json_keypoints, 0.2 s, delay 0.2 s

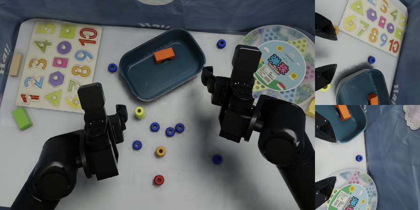R 501 -141 133, 69 -6 -72, -8 -100 0, 73. L 370 173 99, 56 18 -81, 30 -95 0, 51. Camera 193 16 878, 25 2 -97, 10 -100 0
{"right": {"points": [418.6, -134.1, 219.2, 505.1, -94.9, 132.3, 497.5, -187.5, 132.7]}, "left": {"points": [302.0, 152.1, 195.4, 380.3, 139.5, 98.5, 359.0, 207.4, 98.6]}}

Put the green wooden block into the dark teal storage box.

{"right": {"points": [418.6, -134.1, 219.2, 505.1, -94.8, 132.3, 497.5, -187.7, 132.7]}, "left": {"points": [292.2, 213.8, 194.5, 374.3, 209.1, 100.2, 347.4, 275.0, 100.3]}}
